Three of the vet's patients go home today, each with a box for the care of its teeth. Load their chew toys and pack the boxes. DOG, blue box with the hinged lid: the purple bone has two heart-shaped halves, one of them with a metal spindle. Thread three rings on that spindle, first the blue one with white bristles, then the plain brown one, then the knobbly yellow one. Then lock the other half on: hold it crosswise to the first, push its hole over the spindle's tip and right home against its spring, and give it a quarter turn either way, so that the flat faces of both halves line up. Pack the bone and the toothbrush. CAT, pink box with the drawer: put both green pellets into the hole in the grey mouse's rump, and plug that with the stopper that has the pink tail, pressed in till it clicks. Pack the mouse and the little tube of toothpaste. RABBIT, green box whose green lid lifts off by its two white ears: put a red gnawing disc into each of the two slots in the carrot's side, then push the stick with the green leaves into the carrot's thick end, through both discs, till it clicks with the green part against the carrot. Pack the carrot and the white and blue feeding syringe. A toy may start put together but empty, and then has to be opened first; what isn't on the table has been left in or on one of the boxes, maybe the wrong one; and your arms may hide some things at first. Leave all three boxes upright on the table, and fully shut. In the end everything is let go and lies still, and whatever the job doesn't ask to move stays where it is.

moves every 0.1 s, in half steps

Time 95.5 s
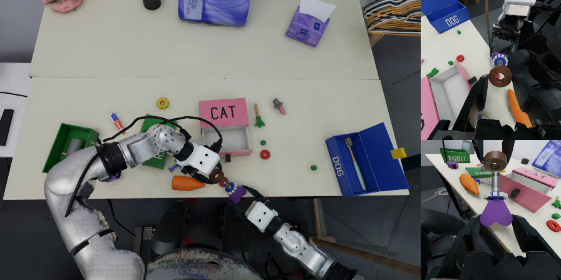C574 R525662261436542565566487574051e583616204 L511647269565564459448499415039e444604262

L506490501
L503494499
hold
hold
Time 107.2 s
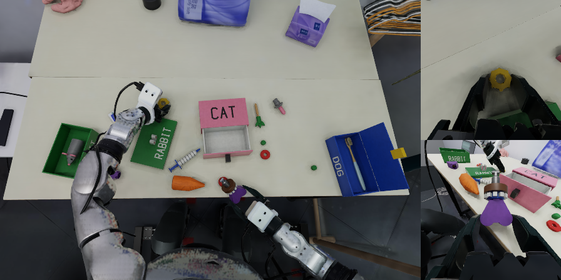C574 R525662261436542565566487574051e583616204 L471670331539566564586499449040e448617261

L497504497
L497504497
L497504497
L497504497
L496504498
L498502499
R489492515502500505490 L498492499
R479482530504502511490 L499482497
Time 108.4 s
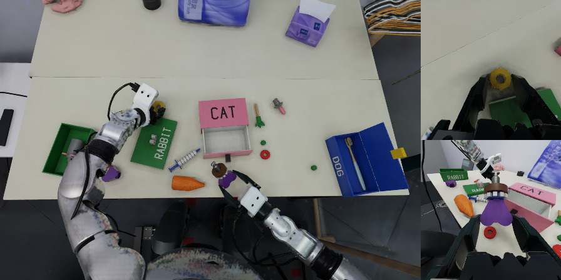C574 R516655272432529568569492572051e580624211 L468667328536571561586500450040e443613259

R467470562504504520490 L531418505504508486490
R466468564505506518490 L533416500502510486490
R468470565505506518490 L545412492499516482490
R467470566506506520490 L550404488498520479490
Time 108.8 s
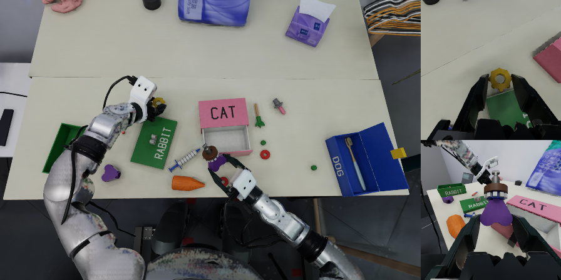C574 R509649282430518570571499571051e575630218 L471657326542571556583494445040e441607259

R469470567506506520490 L553402485497522477490
R471472564507506519490 L552404482496522476490
R474470561507504519490 L553404480496524476490
R475470559507504519490 L551402480497522479490
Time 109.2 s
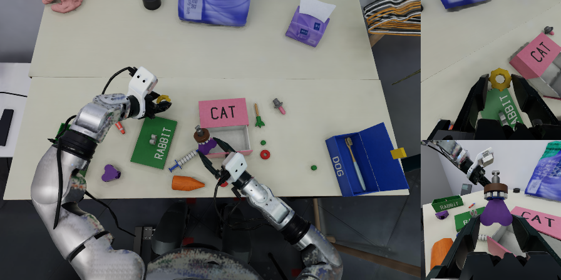C574 R502645292430507572572505569051e568635226 L477644321555570546575482436040e440601259

R481474551506504516490 L554406479495522478490
R485476542505504513490 L557408476495524478490
R488478536506504511490 L557410476495522478490
R489480528505502509490 L558414474495522478490
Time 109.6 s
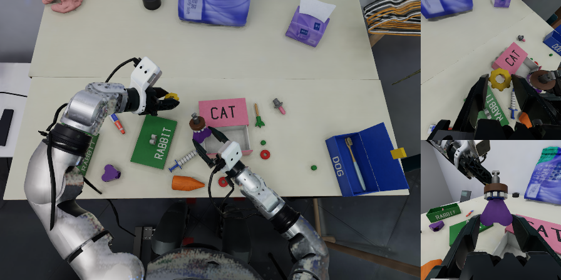C574 R499642299432501573573509568051e562637230 L484631316567566534564470429039e441595260

R492482523504502506490 L556422475494522480490
R494484517505502504490 L549430479496520480490
R495484515505502504490 L540438485498516486490
R498486510 L528454493501510489490
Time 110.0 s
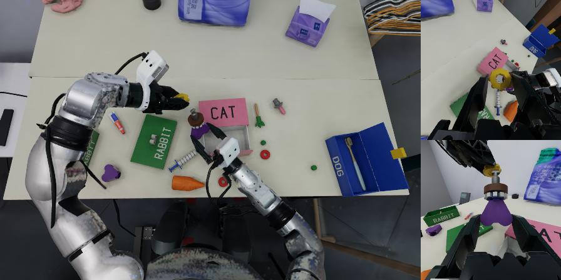C574 R498642301432499574573510567051e560637231 L491623311575562522554460426039e444592261

R498484508 L527462495502508490490
R497484505 L528466493502508490490
R497486505 L531462490505510489490
R499486506 L529460494505510489490
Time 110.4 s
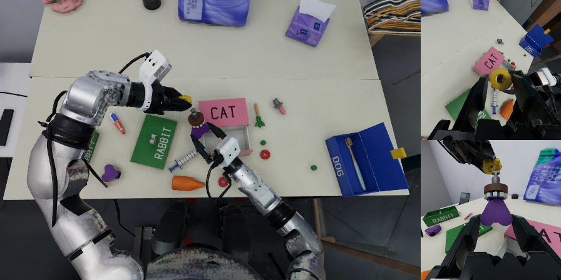C574 R498641301432499574573510567051e560637232 L493622310577562518552457426039e445591262

R499486506 L529460494505510489490
R498488504 L527462495507508490490
R499494502 L521476497506506492490
L521482497508506493490
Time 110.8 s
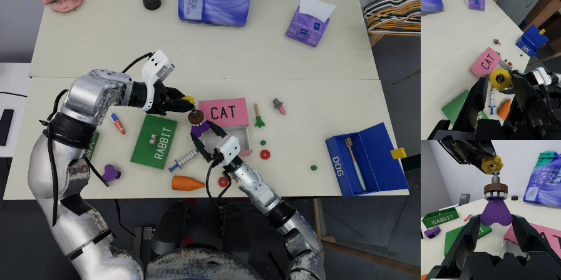C574 R498640302433497574573509567051e560637232 L495621308578561516550455426039e445591262

L520484496509504491490
L519480498509506491490
L517474501509504491490
L518470504508504493490
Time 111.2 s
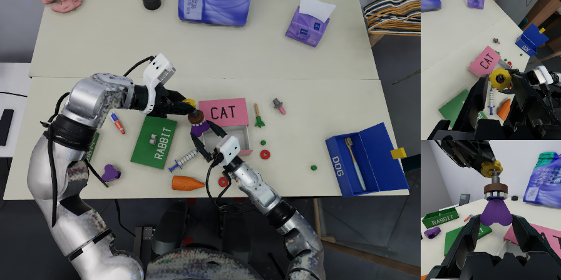C574 R498640302433497574573509567051e560637232 L495622308578560516549455426039e444592262

L518472504508504493490
L516472503508504493490
L515472505510504492490
L514476504508504493490
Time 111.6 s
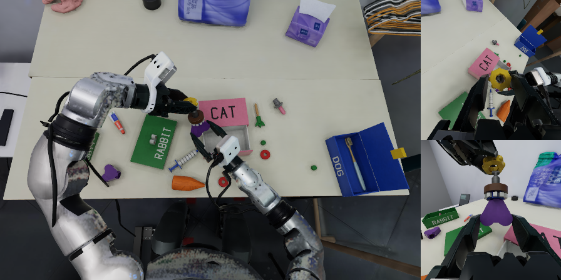C574 R498640302433497574573509567051e560637232 L496620308580558516548456424039e445592262

L510484502504502495490
L504492500
hold
hold
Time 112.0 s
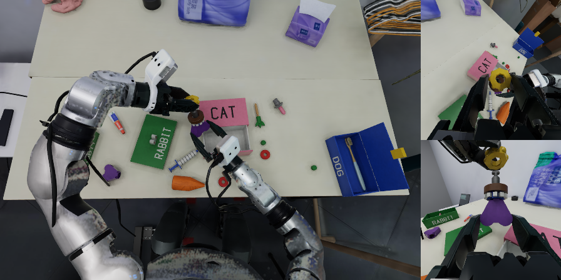C574 R498640302433497574573509567051e560637232 L497618308581557516547456423039e445591262

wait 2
L497504501501500498490
L497508501500498496490
L500514500
L502518496
L503518493
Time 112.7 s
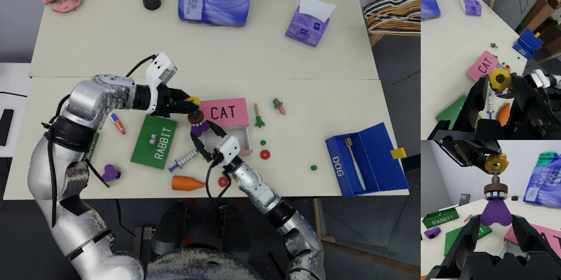C574 R498640302433497574573509567051e560637232 L497621308581556517547455424039e444593262

L503518493
L503516493
L503516495
L503516495
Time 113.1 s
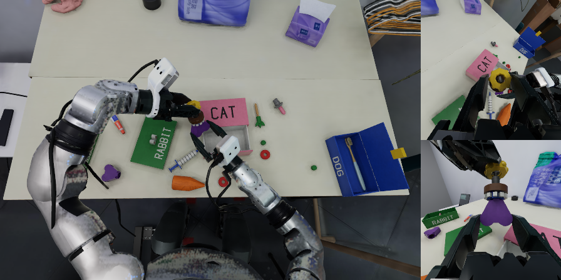C574 R498640302433497574573509567051e560637232 L498623307581556517547455424039e443594261

L503516495
L501512494
L500512496
L500510496
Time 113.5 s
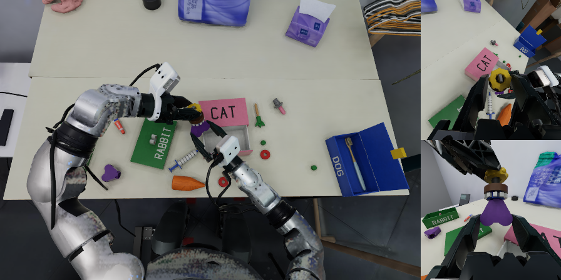C574 R498640302433497574573509567051e560637232 L498625306581556517547455424039e442596261

L501506498
hold
hold
hold
L501508498
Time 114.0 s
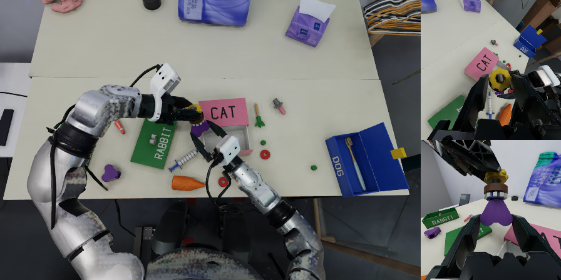C574 R498640302433497574573509567051e560637232 L499626306581556517547455424039e442596260

L502512496499502502490
L501514494498502504490
L501516494497504505490
L501516494497504505490
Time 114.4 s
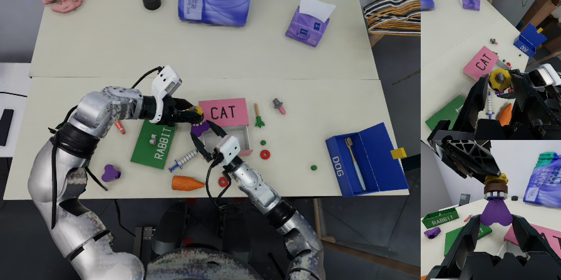C574 R498640302433497574573509567051e560637232 L499627305581556516546455424039e442596260

L499512497
L501506498497502501514
L501506498497500501511
L501504498499500502509
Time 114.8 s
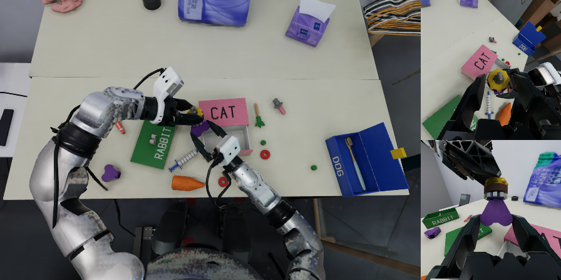C574 R498640302433497574573509567051e560637232 L499628304581556514545454423049e442597261

L496504500
L496504500
hold
L497494503
L495486506
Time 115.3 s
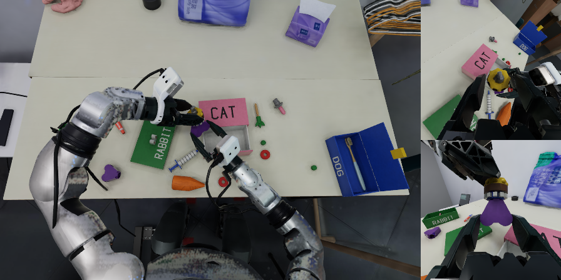C574 R498640302432497574573509567051e560637232 L499627304581557514545454424049e442596261

L491474511
L488466516
L475480506501506507500
L462496496503510512500
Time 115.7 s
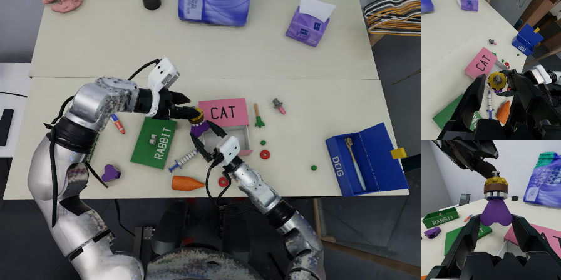C574 R498640302432497574573509567051e560637232 L497623306581558513544455422049e443593261

L445520481504516520500
L437532473510522522500
L451532473509522519500
L452538469508522521505
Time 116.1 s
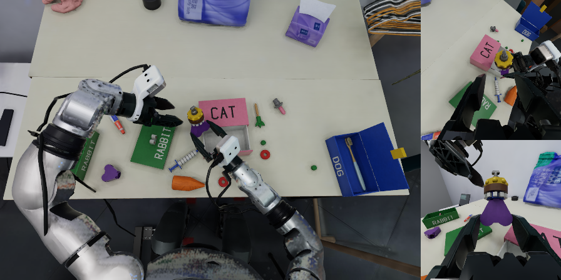C574 R498640302432497574573509567051e560637232 L487626302576565508541463417049e440592258

L445542466507524523505
L450538470508520521500
L450538470508522521500
L444542468508524521500
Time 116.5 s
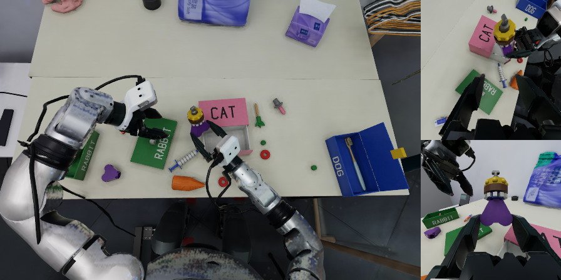C574 R498640302432497574573509567051e560637232 L477633296567574502533472410053e435592253

L449538472507522519500
L448538469508522521505
L444538468510524522505
L447536471508520521500
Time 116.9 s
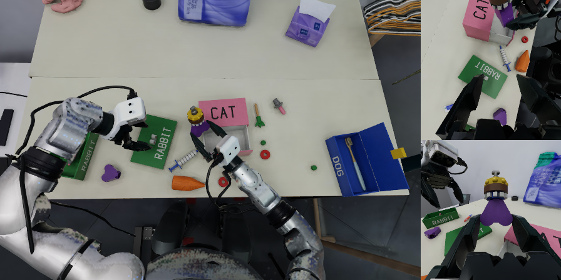C574 R498640302432497574573509567051e560637232 L467639291557582498525480405057e432592248

L450538470506522520500
L443540467508524521500
L447536471507522519500
L447536471506522520500
